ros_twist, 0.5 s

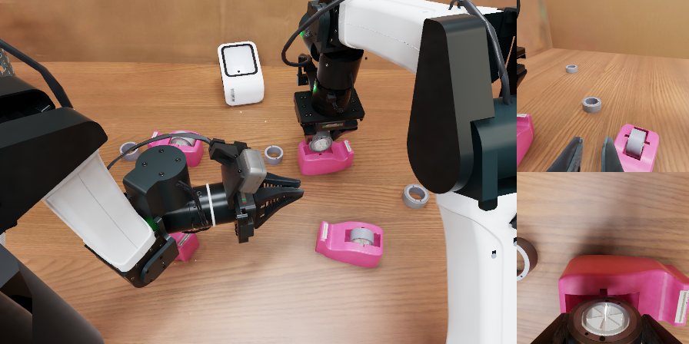R 440 -132 70, 10 2 -99, 17 -99 0, 41. L 283 -72 125, 25 -97 -2, -97 -25 2, 13. Camera -22 -31 545, 63 1 -78, 2 -100 0

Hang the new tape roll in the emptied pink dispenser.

right_twist: {linear: {x: 0.000, y: 0.000, z: -0.010}, angular: {x: 0.00, y: 0.00, z: 0.00}}
right_gripper: {position: 0.037}
left_twist: {linear: {x: 0.000, y: 0.000, z: 0.000}, angular: {x: 0.00, y: 0.00, z: 0.00}}
left_gripper: {position: 0.012}
